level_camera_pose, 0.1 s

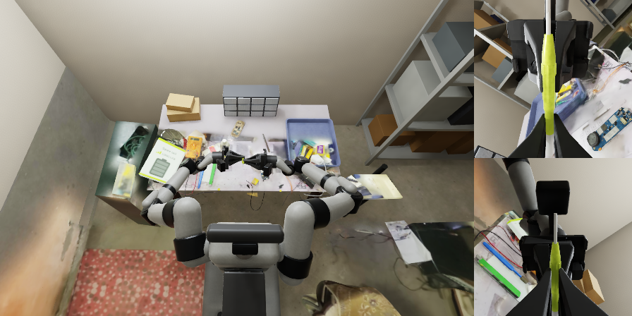R 25 999 508, -100 0 2, 2 -77 64, 6. L 12 1024 539, 100 0 -1, -1 77 -64, 6. Camera 1205, -1 89 46, 100 1 0
R506750377400500502502423564006 L503756385600500499499577436006

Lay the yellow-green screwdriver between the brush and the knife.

R506750377400500502502424565001 L503756385600501499499577436001
